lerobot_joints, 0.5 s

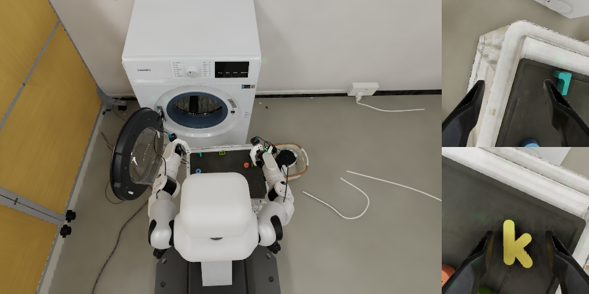R joints -38 -33 51 44 56 16 38, 409 -200 482, 52 28 -81, 47 -88 -1, 37. L joints -53 11 -42 64 -70 23 52, 410 140 522, 44 -15 -89, 31 -90 30, 40. Camera -132 -11 1608, 46 -2 -89, -3 -100 1
{"right_j1.pos": -37.6, "right_j2.pos": -33.1, "right_j3.pos": 51.0, "right_j4.pos": 43.9, "right_j5.pos": 56.1, "right_j6.pos": 15.7, "right_j7.pos": 38.5, "right_grip.pos": 90, "left_j1.pos": -52.5, "left_j2.pos": 11.4, "left_j3.pos": -42.4, "left_j4.pos": 63.6, "left_j5.pos": -70.0, "left_j6.pos": 23.2, "left_j7.pos": 51.9, "left_grip.pos": 97}

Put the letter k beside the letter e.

{"right_j1.pos": -37.6, "right_j2.pos": -31.9, "right_j3.pos": 51.5, "right_j4.pos": 46.1, "right_j5.pos": 55.4, "right_j6.pos": 16.5, "right_j7.pos": 37.1, "right_grip.pos": 89, "left_j1.pos": -52.5, "left_j2.pos": 11.4, "left_j3.pos": -42.4, "left_j4.pos": 63.6, "left_j5.pos": -70.0, "left_j6.pos": 23.2, "left_j7.pos": 51.9, "left_grip.pos": 97}
